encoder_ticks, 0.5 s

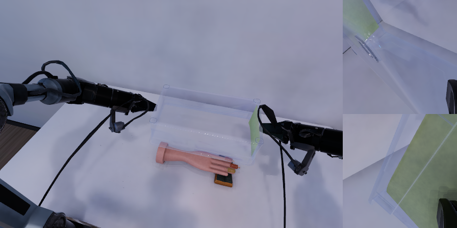R joints -7 98 -56 81 61 110, 377 -158 199, 39 81 -43, -40 57 72, 0. L joints 8 96 -54 -77 62 -112, 365 174 198, 39 -81 -44, 39 57 -72, 0. Camera 2 5 603, 65 19 -74, 28 -96 0
1973,3166,1414,2967,2737,3304,0,2138,3137,1430,1174,2751,769,0

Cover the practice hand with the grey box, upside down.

1974,3095,1535,2981,2780,3275,0,2117,3063,1547,1149,2774,793,0
